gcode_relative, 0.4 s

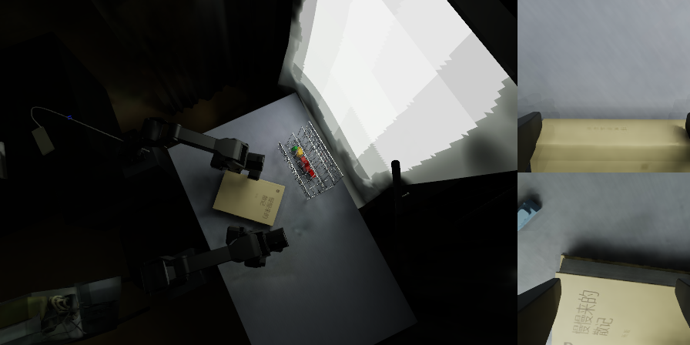R 314 -242 94, 16 25 -95, -85 53 0, 69. L 351 12 29, 2 3 -100, 75 -66 0, 85. Camera 293 -323 1193, 11 24 -96, 91 -42 -1

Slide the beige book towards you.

T1 G91 G1 X0.0 Y0.0 Z0.0 A0.0 B0.0 C0.0 S68.6
T2 G91 G1 X-18.2 Y-12.5 Z0.1 A0.2 B-0.1 C4.1 S85.8
